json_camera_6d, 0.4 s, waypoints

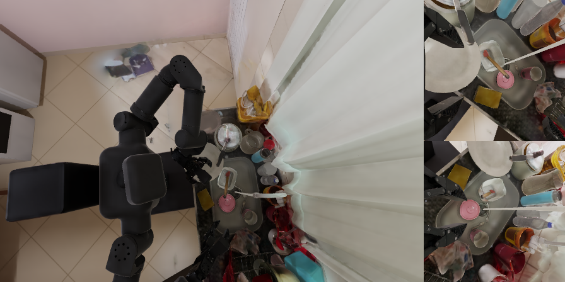R 55 427 831, 39 -23 89, 73 67 -15, 50. L -43 178 909, 32 45 84, -66 73 -14, 100. Camera 1223, 0 -22 -98
{"right": {"position": [0.055, 0.427, 0.831], "rotation": [0.560, -0.710, -0.427, 0.730, 0.667, -0.151], "gripper": 0.050}, "left": {"position": [-0.043, 0.178, 0.909], "rotation": [0.676, 0.512, -0.529, -0.665, 0.734, -0.140], "gripper": 0.100}}

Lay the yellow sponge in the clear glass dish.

{"right": {"position": [0.055, 0.427, 0.831], "rotation": [0.560, -0.710, -0.428, 0.730, 0.667, -0.151], "gripper": 0.050}, "left": {"position": [-0.057, 0.315, 1.003], "rotation": [0.359, 0.624, -0.694, -0.904, 0.416, -0.094], "gripper": 0.100}}
